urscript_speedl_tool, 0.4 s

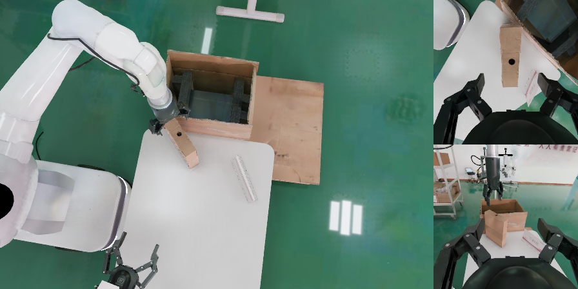R -205 941 -31, 33 12 93, 94 -8 -33, 95. L -147 1085 338, 3 100 -4, 83 0 56, 95. Camera 1416, 0 97 24, 100 0 0

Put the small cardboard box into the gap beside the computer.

speedl(in_tool([0.000, 0.000, 0.000, 0.00, 0.00, 0.00]), a=5) # right
rq_move(0) # right
speedl(in_tool([0.001, 0.008, 0.124, 0.00, -0.03, 0.00]), a=5) # left
rq_move(43) # left
